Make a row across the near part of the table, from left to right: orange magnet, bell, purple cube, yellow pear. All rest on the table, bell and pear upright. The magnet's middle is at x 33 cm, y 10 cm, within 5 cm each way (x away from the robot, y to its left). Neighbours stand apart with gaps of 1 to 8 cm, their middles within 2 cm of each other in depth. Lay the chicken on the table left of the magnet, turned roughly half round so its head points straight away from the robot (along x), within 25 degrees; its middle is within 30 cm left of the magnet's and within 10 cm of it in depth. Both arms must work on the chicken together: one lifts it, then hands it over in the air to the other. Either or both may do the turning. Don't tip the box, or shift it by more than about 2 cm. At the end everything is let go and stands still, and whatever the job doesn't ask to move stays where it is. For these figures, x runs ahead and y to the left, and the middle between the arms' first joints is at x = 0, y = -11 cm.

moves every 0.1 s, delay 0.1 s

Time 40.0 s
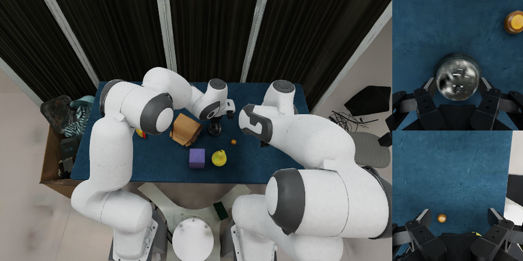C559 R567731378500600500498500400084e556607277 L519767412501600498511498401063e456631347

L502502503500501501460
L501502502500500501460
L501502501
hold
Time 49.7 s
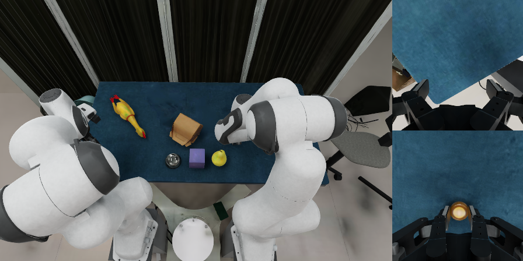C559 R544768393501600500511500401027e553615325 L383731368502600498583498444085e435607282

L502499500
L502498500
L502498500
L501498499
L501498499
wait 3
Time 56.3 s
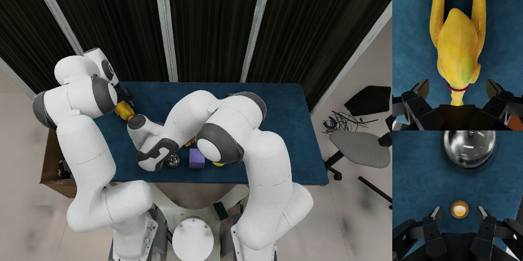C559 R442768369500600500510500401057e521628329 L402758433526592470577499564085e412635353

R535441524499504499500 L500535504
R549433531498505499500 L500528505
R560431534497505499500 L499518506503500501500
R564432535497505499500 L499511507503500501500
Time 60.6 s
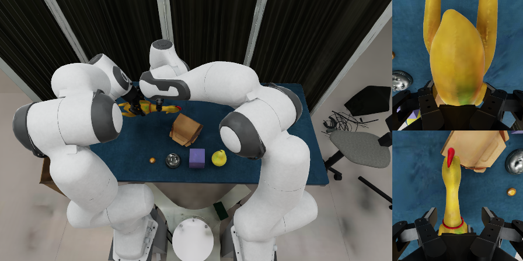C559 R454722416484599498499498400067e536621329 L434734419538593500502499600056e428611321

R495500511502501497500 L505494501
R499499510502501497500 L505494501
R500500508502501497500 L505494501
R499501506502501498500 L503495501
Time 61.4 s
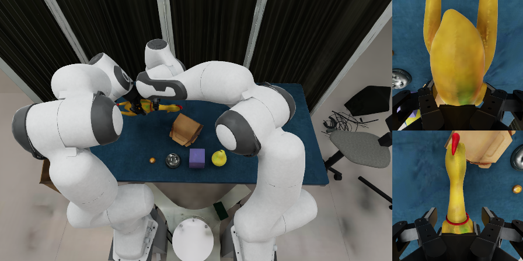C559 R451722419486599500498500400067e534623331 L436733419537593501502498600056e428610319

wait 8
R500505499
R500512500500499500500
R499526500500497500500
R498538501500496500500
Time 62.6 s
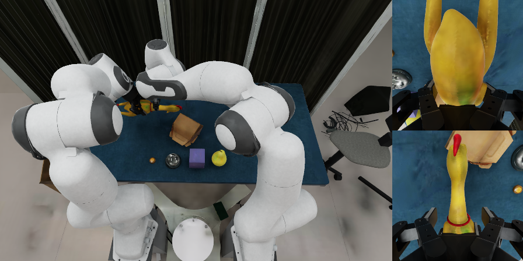C559 R451723419486599500498500400067e533623332 L435733419537593501502498600056e428610319

R497539502501496500500
R497534503501496501500
R497522503501496501500
R498511503502496501500
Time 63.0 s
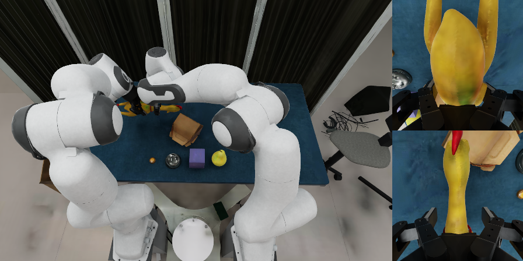C559 R451732419487599498499498400067e532626335 L435733419537593501502498600056e428610319

R499503504502497501460
R498500504502497502460
R498500504502498502460
R498500504502498502460
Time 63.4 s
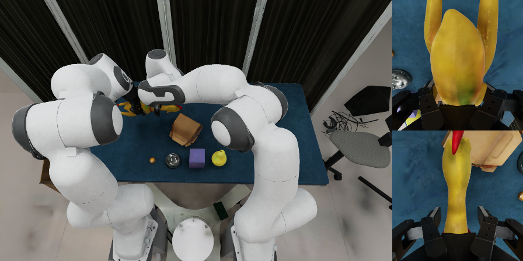C559 R451735418488599498500498400055e531627336 L435733419537593501502498600056e428610319

R499501503502498501460
R500501501501499501463
R500502499500499501472
R501502499500500500478
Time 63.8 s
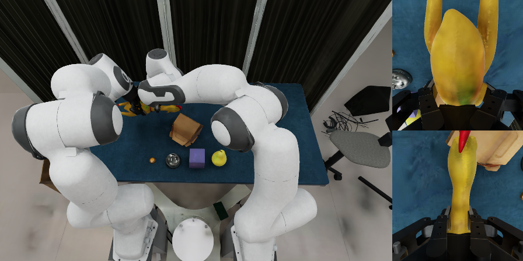C559 R450734420487599500502500400022e531627336 L435733419537593501502498600056e428611319

R501502499500500500478
R501502499500500500478
R501502499
R501502499
R501501499
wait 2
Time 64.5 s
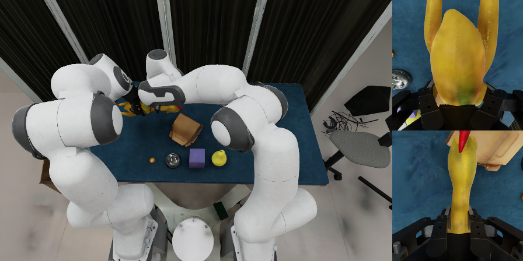C559 R450735420486599500502500400022e531627336 L435733419537593501502498600056e428611320

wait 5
L500499500500500500530
L500499500500500500530
L500499500500500500530
L500499500500499500522
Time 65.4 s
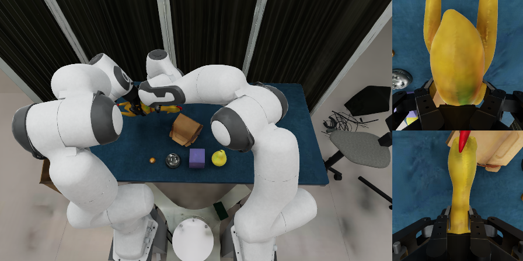C559 R451735420487599500502500400022e531627336 L436733419538593501503498600067e428611320

R498497500 L499501499499499500513
R497496501 L499502498
R497495501 L499502497
R498496501 L499502498
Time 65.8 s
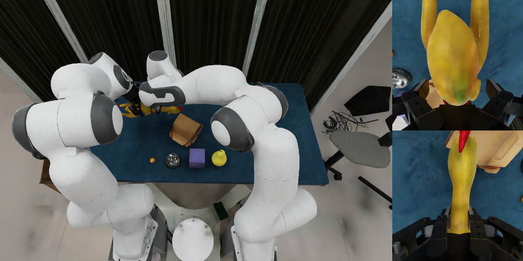C559 R451736419487599499503500400022e531627336 L436732419538593501503498600085e428611320

R498496501 L499502498
R498497501 L499502499
R498498501 L499502499
L499502499
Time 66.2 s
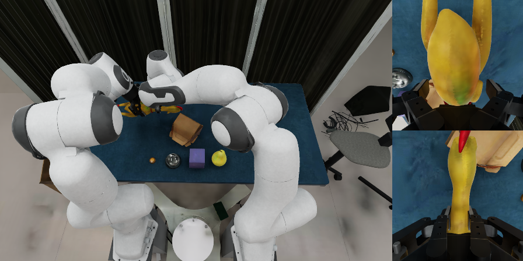C559 R451735419487599500503500400022e531627336 L436732419538593501503498600085e428611320

L499502499
L499502499
hold
L497494500
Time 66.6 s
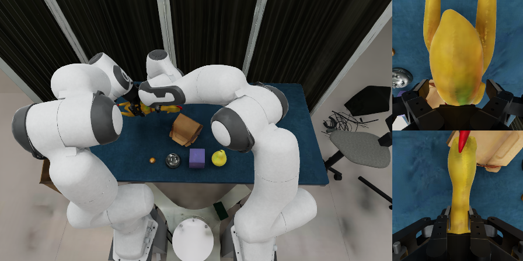C559 R451735420486599500503501400022e531627336 L436732419538592500502499600085e428610319

L494487500
L486469501
L479452502501501501500
R499501499499499500490 L465441510501506503500
R498502499 L454438517501511506500
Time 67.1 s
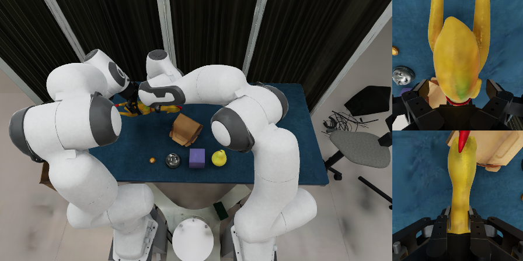C559 R450735419486599500503500400022e531627336 L432726419539592500502499600085e428610318

R496504497499494500490 L443450530502519508500
R493506496499490500490 L436463541502526510500
R486512493500479500490 L432476549502530510500
R480516490500471500490 L431486556502533510500
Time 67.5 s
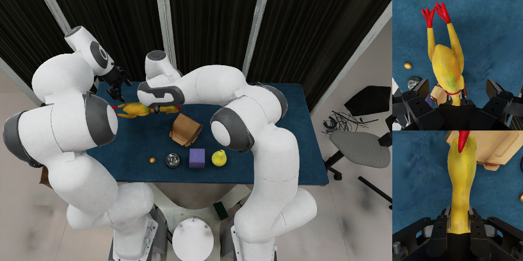C559 R449735418486599499507500400022e531628337 L416710425531595497517498598085e425610318

R475521488500463500490 L438492554502530509500
R472524488501458499490 L446494550502527508500
R471526489501455499490 L462496538501521505500
R470526490502453499490 L474495528501516504500
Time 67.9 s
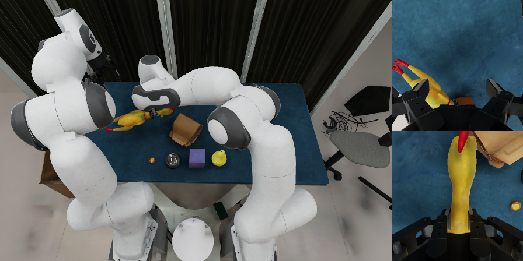C559 R441740412486599493540499408022e528632340 L399707437521598493542498591085e421616330

R469526491502453499490 L485496519501511502500
R468526492502453499490 L492496512501508501500
R468527492502453500490 L495496508500506501500
R467527492502453500490 L496496506500505501500
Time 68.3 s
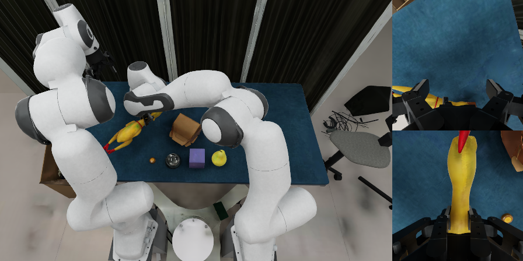C559 R432747407491599488576499435021e524640344 L395706442519598492548498588085e419619335

R468530492502453500490 L497496505500505501500
R468532492502454500490 L497497505501504501500
R472537495502461500490 L497498504501504501500
R477541498502467499490 L499499503
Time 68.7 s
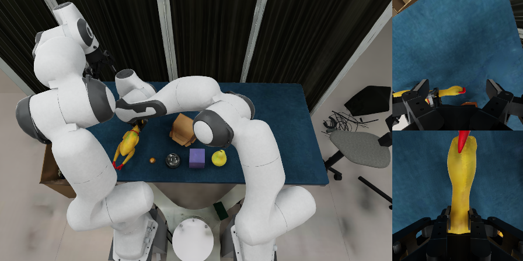C559 R422755402496599485596500474021e517649348 L394706443518598492550498586085e418619336

R485537503502478499490
R492532507502486499490
R497524509502492500490
R499518510502494500490
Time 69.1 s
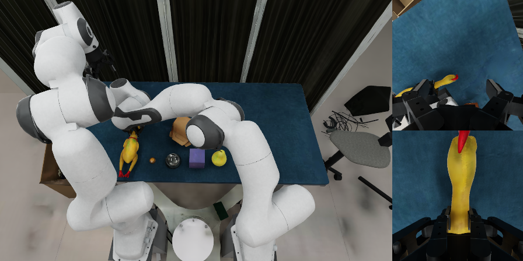C559 R418766399499599484600500493021e512658349 L394705443517598492552498585085e418620336

R500510510503495500490
R500506509503496500490
R500503509504496499490
R500502508504496499490
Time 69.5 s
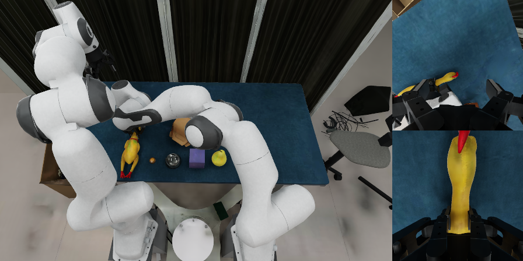C559 R418769400499599483600500494021e512661350 L394706443517598492552498585085e418620337

R500502508504496499490
R500502507503496499490
R500502506503497499490
R500502504
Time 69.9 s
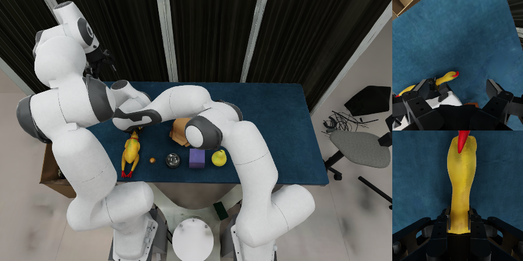C559 R418768401499599485600500496021e512661350 L394706443517598492553498585085e418620337

R501502503
R501502502
R501501502
R502501501
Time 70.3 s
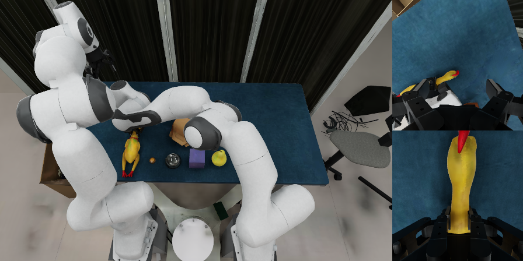C559 R417769402500599486600500498021e511661350 L394706443517598492553498585085e418620337

hold
hold
hold
R501500500499500500540
R500500499499500500540
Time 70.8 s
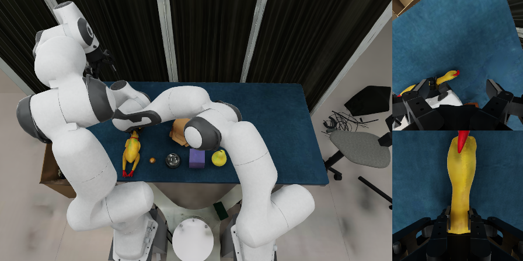C559 R418769402500599487600499497021e511661350 L394706443517598492553498585085e418620337

R500500499499500500540
R500500498499500501540
R499499498499500501540
R499498498500500501537
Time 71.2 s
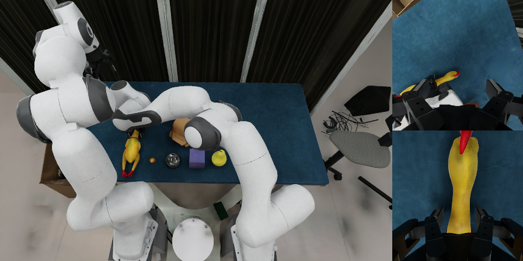C559 R418770402501599486600499498052e511662350 L394706443517598492553498585085e418620337

R499498499500500501528
R499498499500500501519
R499498499500500501511
R499498499
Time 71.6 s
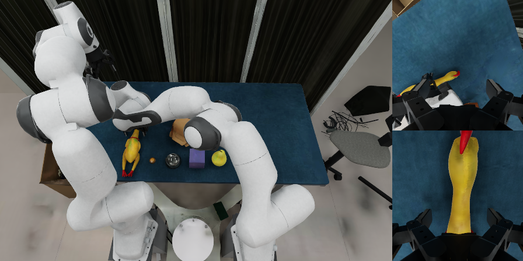C559 R418770402501599486600499498083e511662350 L394706443517598492553498585085e418620337

R499498499
R499498499
hold
hold
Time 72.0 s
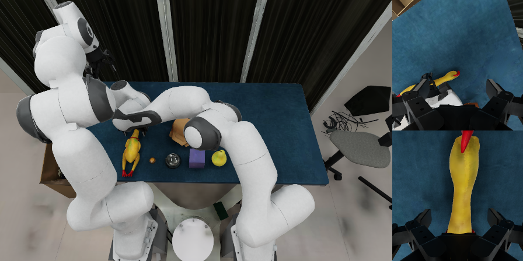C559 R418769402500599486600500498084e511662350 L394705443517598492552498585085e418620336

hold
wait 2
R501491498
R501482498
R508464497500502499500
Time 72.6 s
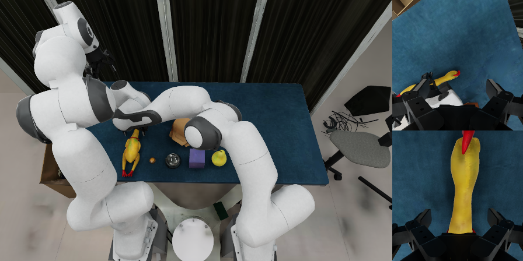C559 R417768402499599487600500498084e512661350 L394705443517598491552498585085e418619336

R515450496500504499500
R539443490500510498500
R561440485500516498500
R582447479501521497500
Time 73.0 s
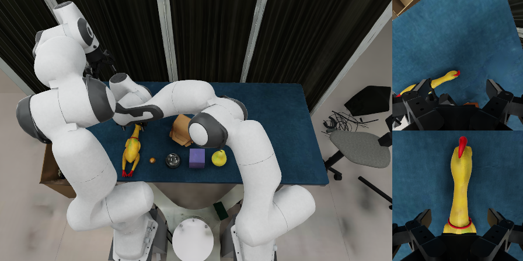C559 R420756403497599488600502495084e516651348 L394705443517598491552498585085e418619336

R593454476502524497500
R600460473503526496500
R601464471504527496500
R600464470505528497500
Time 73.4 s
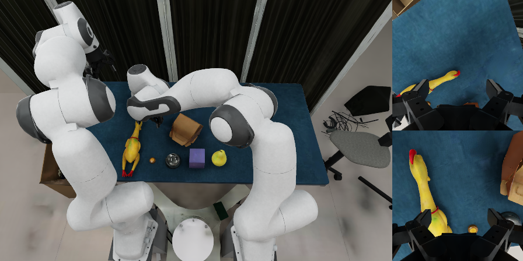C559 R443742400497599490597501475084e531630339 L394705443517598491552498585085e418619336

R597463471505528497500
R596462472505528497500
R594461473505528497500
R590461475506527497500
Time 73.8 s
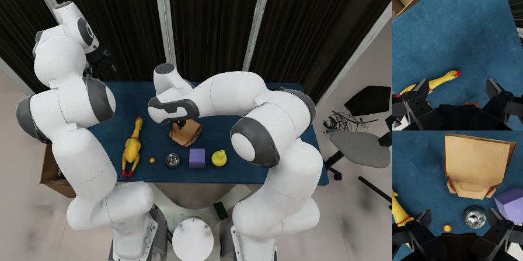C559 R471733394498600493588499452084e542615319 L394705443517598491552498585085e418619336

R586462477506526497500
R568468481505522498500
R551474483504517499500
R531482486502512500500
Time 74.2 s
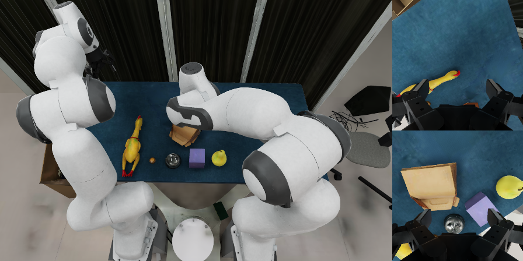C559 R493725390500600498576499436084e546608298 L394705443517598491552498585085e418619336

R517487489500509500500
R507491492499506501500
R501494494498505501500
R498495496498504502500
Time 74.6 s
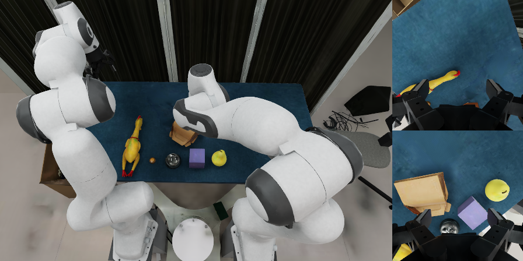C559 R502721387502600502571500430084e546607288 L394705443517598491552498585085e418619336

R497495496498504502500
R497495497498504502500
R497494497498503502500
R497495497498503501500
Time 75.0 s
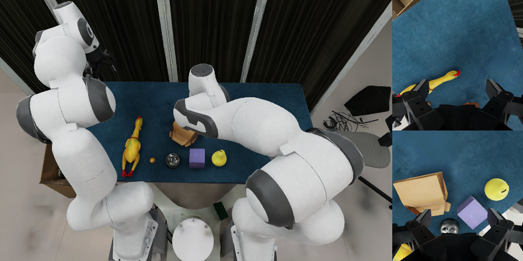C559 R502721387501600501570500429084e546607288 L394705443517598491552498585085e418619336

R497495498
R496496499
R495497500
R496499501
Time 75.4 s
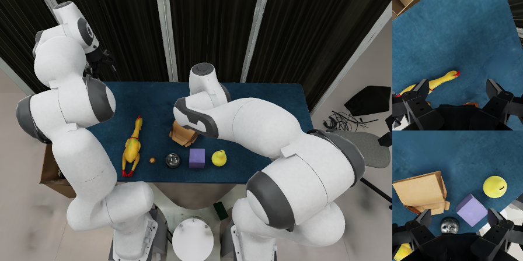C559 R502720386500600500569500427084e547607287 L394705443517598492552498585085e418619336

R498500501
hold
R500502501
R500502501
R499502501
R499502501
R499502501
hold
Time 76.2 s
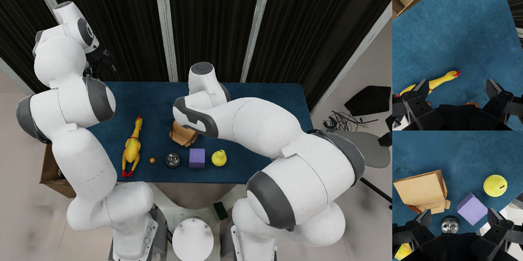C559 R501719386500600500569500427084e547607287 L394705443517598492552498585085e418619336

hold
hold
hold
hold
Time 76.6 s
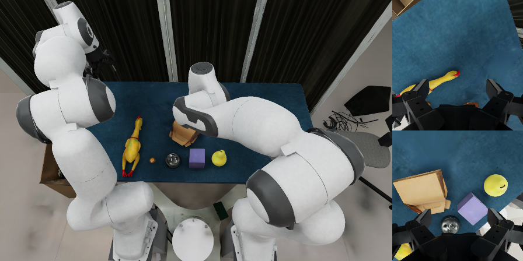C559 R501720386500600499569499427084e547607288 L394705443517598492552498585085e418619336

hold
hold
hold
hold
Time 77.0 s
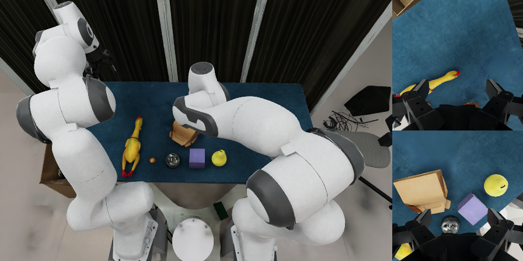C559 R501720386500600499569500427084e547607288 L394705443517598492552498585085e418619336

hold
hold
hold
hold
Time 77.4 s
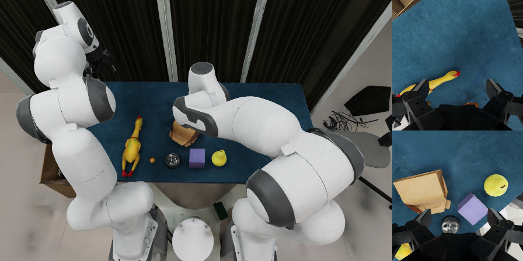C559 R501720386500600499569500427084e547607288 L394705443517598492552498585085e418619336

hold
hold
hold
hold
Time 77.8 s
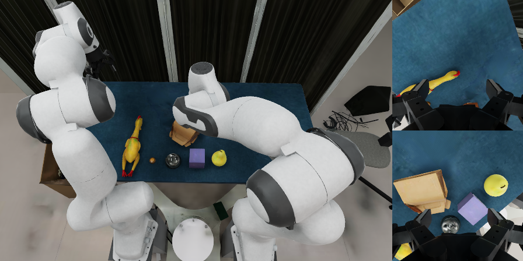C559 R501720386500600499569500427084e547607288 L394705443517598492552498585085e418619336

done
